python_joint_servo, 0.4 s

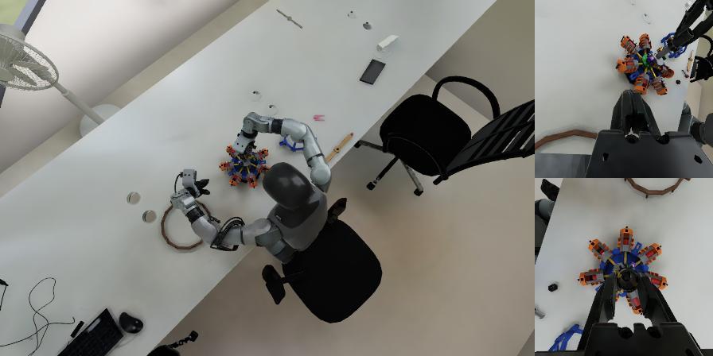R joints -104 -42 83 35 40 5 78, 327 -30 165, -16 48 -86, 95 32 0, 25. L joints -76 64 -48 34 -48 46 -71, 346 162 152, 20 -74 -64, -74 -54 40, 0. Camera -76 196 1235, 23 -20 -95, -68 -74 -1
right.servo_j([-1.807, -0.725, 1.453, 0.618, 0.707, 0.095, 1.369])
right.gripper.move(0.025)
left.servo_j([-1.326, 1.111, -0.844, 0.598, -0.841, 0.807, -1.241])
left.gripper.move(0.000)

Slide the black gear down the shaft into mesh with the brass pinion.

right.servo_j([-1.784, -0.709, 1.457, 0.632, 0.705, 0.075, 1.354])
right.gripper.move(0.000)
